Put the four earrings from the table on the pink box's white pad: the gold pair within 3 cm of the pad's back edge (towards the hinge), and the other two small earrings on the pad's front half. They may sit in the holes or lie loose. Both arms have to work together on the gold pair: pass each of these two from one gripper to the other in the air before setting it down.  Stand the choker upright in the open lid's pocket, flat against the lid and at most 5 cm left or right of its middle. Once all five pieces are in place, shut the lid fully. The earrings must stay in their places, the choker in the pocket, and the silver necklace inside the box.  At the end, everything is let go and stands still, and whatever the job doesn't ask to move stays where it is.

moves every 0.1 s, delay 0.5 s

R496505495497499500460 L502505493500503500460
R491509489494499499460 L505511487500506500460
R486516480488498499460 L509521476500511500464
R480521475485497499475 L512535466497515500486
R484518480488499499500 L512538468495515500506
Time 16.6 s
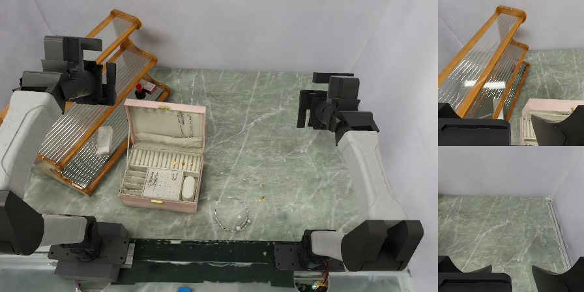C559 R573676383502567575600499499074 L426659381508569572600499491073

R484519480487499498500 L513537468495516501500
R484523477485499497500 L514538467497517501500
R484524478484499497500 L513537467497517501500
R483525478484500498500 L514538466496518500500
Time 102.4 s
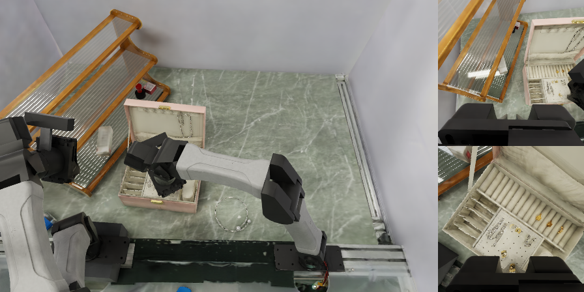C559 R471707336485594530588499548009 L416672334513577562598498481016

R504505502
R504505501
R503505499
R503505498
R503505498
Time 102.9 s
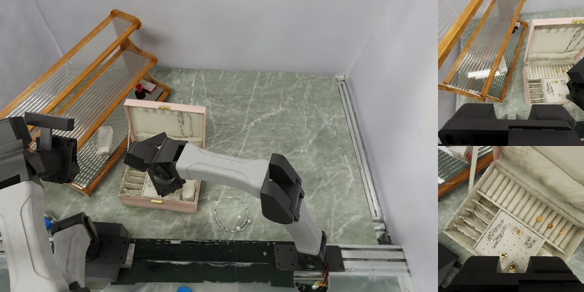C559 R471707336485594530588499548009 L416672334513577562598498481016

R502504498
R501502499
hold
hold
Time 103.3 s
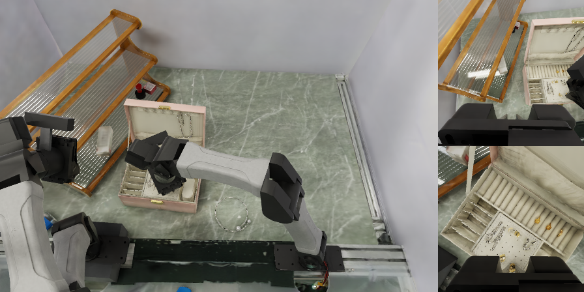C559 R472708337485594530588498548009 L416672334513577562598498481016

R500500500500500500514
R500500500500500500512
R500500500500500500506
hold
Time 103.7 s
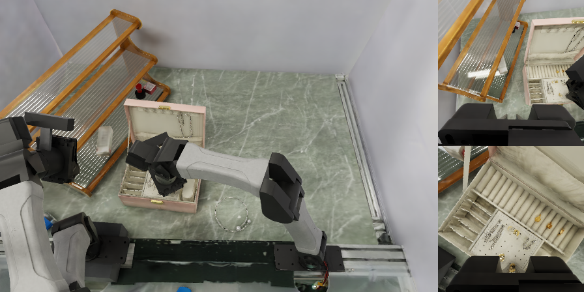C559 R472709337486595529588498548009 L416672334513577562598498481016

hold
hold
hold
hold
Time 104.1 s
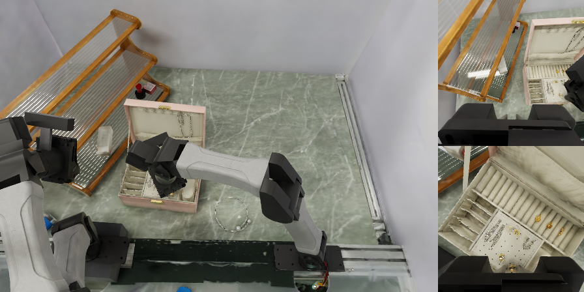C559 R472709336486595529588498548019 L416672334513577562598498481016

R500492500
R501485499
R500476499
R495469500501500503500
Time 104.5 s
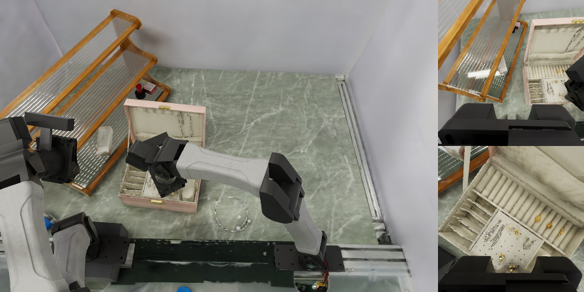C559 R472709336486595529588498548020 L416672334513577562598498481016

R494467500501498504510
R498469499501496502510
R507480496500489499500
R512489495499484497500
R520495492499479494500
R526496491498476492500
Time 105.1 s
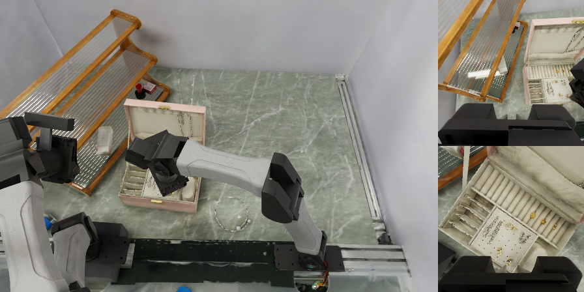C559 R474703336489595528588496548026 L416672334513577562598498481016

R527492491498475493500
R526489491498474495500
R527488490498474495500
R527490490499474494500
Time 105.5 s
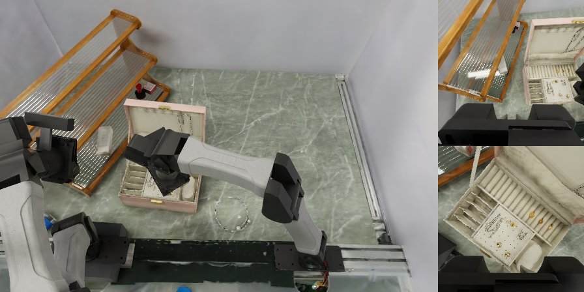C559 R477703335492596525581492558030 L416672334513577562598498481016

R527491490499474494500
R527492491499474494500
R526492489498473494500
R524492489498473494500
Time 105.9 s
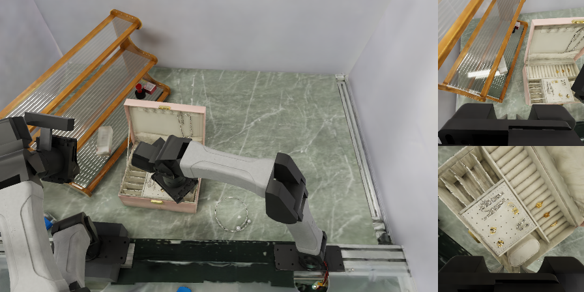C559 R486706332497598519563487576030 L416672334513577562598498481016

R524493488498473494500
R525493489498473494500
R525493489498473494500
R525493490498473494500
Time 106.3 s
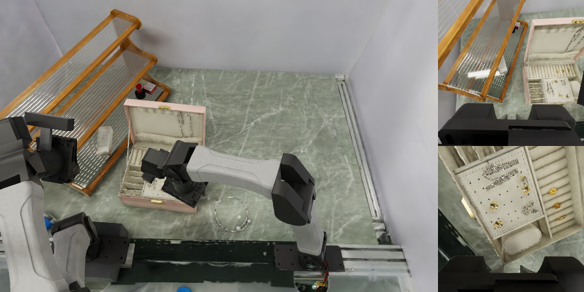C559 R495708330504599515542485589030 L416672334513577562598498481016

R524494490498473494500
R524495491498473493500
R523496491498473493500
R523496492498473494500
